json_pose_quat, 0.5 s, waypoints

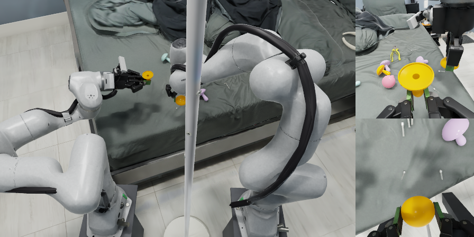R 464 18 131, -1 0 -100, -1 -100 0, 57. L 526 180 193, 32 -90 -31, -94 -34 3, 21. Camera -313 -7 1138, 55 3 -83, 4 -100 -1
{"right": {"position": [0.464, 0.018, 0.131], "rotation": [0.000, 1.000, -0.005, -0.003], "gripper": 0.057}, "left": {"position": [0.526, 0.180, 0.193], "rotation": [0.346, 0.667, -0.457, 0.476], "gripper": 0.021}}

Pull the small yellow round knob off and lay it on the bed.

{"right": {"position": [0.460, 0.010, 0.065], "rotation": [0.000, 0.999, 0.033, -0.001], "gripper": 0.018}, "left": {"gripper": 0.000}}
